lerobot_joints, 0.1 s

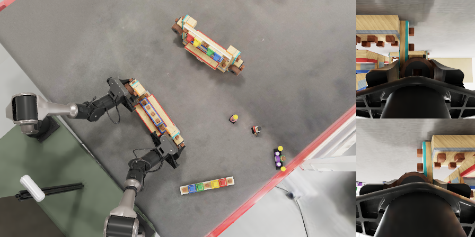R joints 41 101 -44 85 -35 -52, 374 -146 86, 77 -6 -64, 8 100 -1, 58. L joints -36 105 -40 -52 -35 28, 396 136 86, 87 -6 -49, 7 100 0, 59. Camera 304 -226 1498, 10 10 -99, 74 -68 0
{"right_j1.pos": 41.2, "right_j2.pos": 101.3, "right_j3.pos": -43.8, "right_j4.pos": 84.7, "right_j5.pos": -35.2, "right_j6.pos": -51.8, "right_grip.pos": 68, "left_j1.pos": -35.9, "left_j2.pos": 104.8, "left_j3.pos": -40.4, "left_j4.pos": -51.5, "left_j5.pos": -35.1, "left_j6.pos": 27.5, "left_grip.pos": 68}

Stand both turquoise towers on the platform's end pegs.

{"right_j1.pos": 41.0, "right_j2.pos": 100.8, "right_j3.pos": -43.3, "right_j4.pos": 83.9, "right_j5.pos": -34.3, "right_j6.pos": -51.6, "right_grip.pos": 52, "left_j1.pos": -35.1, "left_j2.pos": 104.0, "left_j3.pos": -39.7, "left_j4.pos": -51.7, "left_j5.pos": -35.1, "left_j6.pos": 27.9, "left_grip.pos": 52}
